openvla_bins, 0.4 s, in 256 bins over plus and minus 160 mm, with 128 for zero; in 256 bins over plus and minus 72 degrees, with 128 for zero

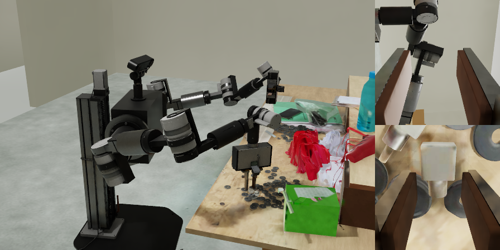R 239 231 1635, 0 94 35, -96 10 -28, 23. L 355 -144 1841, -27 25 -93, 3 -96 -26, 24. Base. Head -18 22. Camera 802, 0 -94 -34

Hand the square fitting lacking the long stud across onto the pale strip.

128 130 129 128 128 128 79 128 128 128 128 128 128 84 128 128 128 128 128
